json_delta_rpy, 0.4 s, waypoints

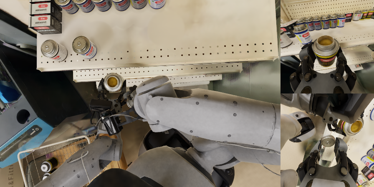R 277 -151 95, 27 26 -93, 92 -36 17, 43. L 388 -147 46, 64 -76 -2, -76 -64 -8, 67. Camera 204 -217 715, 13 5 -99, -70 -70 -13

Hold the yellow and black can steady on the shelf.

{"right": {"position": {"x": 34.1, "y": 38.0, "z": -29.5}, "rotation": {"roll": -8.8, "pitch": 1.8, "yaw": 10.1}, "grip": 0.00}, "left": {"position": {"x": -13.4, "y": 41.4, "z": -67.2}, "rotation": {"roll": 0.8, "pitch": -2.8, "yaw": 1.5}, "grip": 0.22}}
